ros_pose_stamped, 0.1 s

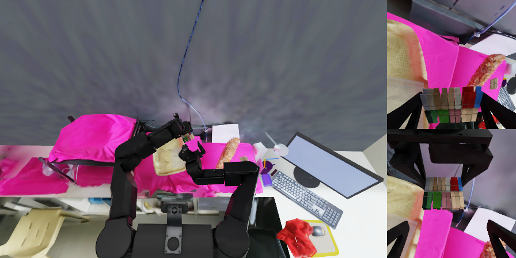R 502 -48 441, 97 12 -19, 19 -88 42, 98. L 595 -13 447, 35 -31 -88, 21 -89 40, 72. Camera -74 -65 1305, 63 0 -77, 1 -100 1
right_pose: {position: {x: 0.5020, y: -0.0476, z: 0.4409}, orientation: {x: 0.742, y: 0.217, z: 0.627, w: 0.103}}
right_gripper: {position: 0.0984}
left_pose: {position: {x: 0.5954, y: -0.0133, z: 0.4465}, orientation: {x: 0.960, y: 0.142, z: 0.157, w: 0.183}}
left_gripper: {position: 0.0721}

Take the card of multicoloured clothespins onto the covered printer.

right_pose: {position: {x: 0.5038, y: -0.0506, z: 0.4464}, orientation: {x: 0.740, y: 0.210, z: 0.631, w: 0.099}}
right_gripper: {position: 0.0994}
left_pose: {position: {x: 0.5938, y: -0.0235, z: 0.4565}, orientation: {x: 0.960, y: 0.131, z: 0.161, w: 0.188}}
left_gripper: {position: 0.0575}
